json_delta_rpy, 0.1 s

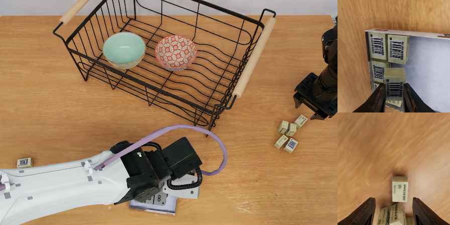R 382 -362 53, 6 -1 -100, -73 -68 -4, 41. L 213 17 47, 35 -7 -94, -93 12 -35, 19. Camera 0 -9 721, 49 0 -87, 0 -100 0

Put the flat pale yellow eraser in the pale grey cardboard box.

{"right": {"position": {"x": -1.0, "y": -0.1, "z": -6.5}, "rotation": {"roll": 0.1, "pitch": 0.9, "yaw": 0.1}}, "left": {"position": {"x": -0.5, "y": 0.8, "z": -2.9}, "rotation": {"roll": 0.6, "pitch": 0.2, "yaw": 0.0}, "grip": 0.13}}
